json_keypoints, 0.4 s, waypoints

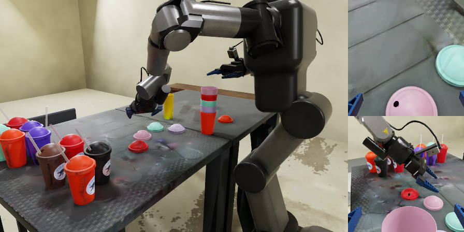R 267 -29 283, 33 93 -14, 94 -33 0, 100. L 489 257 108, 66 -38 -65, -49 -87 0, 100. Camera -309 1040 459, 58 -75 -30, -79 -62 1
{"right": {"points": [228.1, -141.2, 300.3, 210.8, -9.3, 283.0, 324.0, -49.0, 283.1]}, "left": {"points": [410.0, 302.4, 185.8, 459.8, 204.8, 108.3, 519.0, 309.3, 107.8]}}

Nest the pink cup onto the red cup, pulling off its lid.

{"done": true}
